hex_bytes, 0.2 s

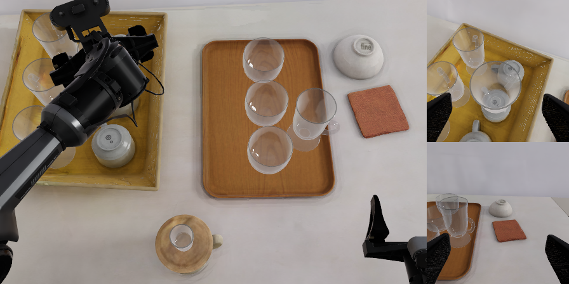R 295 661 181, 2 21 98, 100 -3 -1, 100. L -189 613 427, -30 70 65, 91 0 42, 95. Camera 863, -1 92 40, 100 1 0

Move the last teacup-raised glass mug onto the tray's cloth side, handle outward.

8008008008008008000007FB8017FB8008008000BF
